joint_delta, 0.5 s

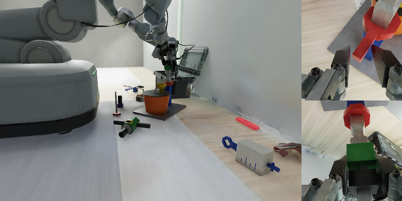R joints 6 66 -78 102 -76 25 -45, 429 77 229, 37 34 -87, -67 74 0, 32. L joints 19 -58 32 -47 -12 -19 71, 467 114 145, -16 -68 -71, -97 23 0, 27. Camera 107 -903 331, 21 94 -27, 98 -22 0

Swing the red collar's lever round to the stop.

R517492512524523513484468 L500500500500500500500499
